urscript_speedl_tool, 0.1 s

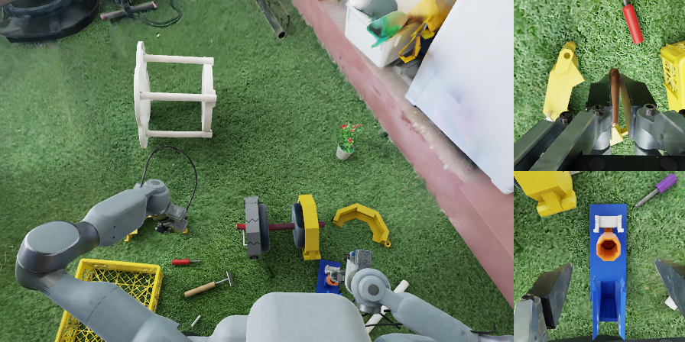R 281 1186 171, 2 97 24, 99 2 -15, 70. L -333 1237 341, -4 100 -8, -34 -9 -94, 9. Camera 1472, -1 90 43, 100 1 0

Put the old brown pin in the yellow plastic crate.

speedl(in_tool([0.007, 0.008, -0.001, -0.02, 0.02, -0.02]), a=5) # right
rq_move(79) # right
speedl(in_tool([-0.128, 0.233, 0.054, -0.25, -0.09, 0.26]), a=5) # left
rq_move(255) # left
